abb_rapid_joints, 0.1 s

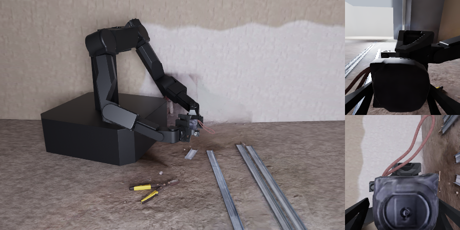R joints -21 20 24 -55 -116 21 71, 457 -121 258, 20 98 -3, 2 -3 -100, 98. L joints 33 -1 -38 40 -6 -50 39, 458 -108 251, 18 -98 8, -98 -18 -1, 78. Camera 904 -1604 878, -32 88 -34, 94 34 0
T_ROB_R: MoveAbsJ [-21.1,20.4,24.2,-54.9,-116.2,20.8,70.5], vmax, fine, tool0;
T_ROB_R: g_MoveTo 97.8;
T_ROB_L: MoveAbsJ [33.2,-0.7,-37.8,40.2,-6.5,-49.7,39.4], vmax, fine, tool0;
T_ROB_L: g_MoveTo 78.5;

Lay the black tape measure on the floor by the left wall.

T_ROB_R: MoveAbsJ [-21.8,21.5,23.2,-52.8,-117.4,21.7,73.0], vmax, fine, tool0;
T_ROB_R: g_MoveTo 99.8;
T_ROB_L: MoveAbsJ [32.4,-2.5,-37.6,42.0,-6.5,-50.5,40.7], vmax, fine, tool0;
T_ROB_L: g_MoveTo 37.4;
